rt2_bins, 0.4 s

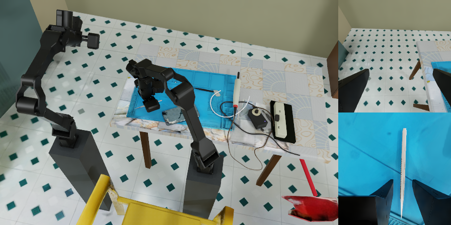R 259 11 15, -1 -2 -100, -83 -56 2, 28. L 354 298 282, 77 0 -64, -1 -100 -1, 86. Camera -535 -261 1148, 56 12 -82, 20 -98 0

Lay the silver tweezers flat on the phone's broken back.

0 128 128 127 128 128 128 255 128 128 128 128 128 128 0
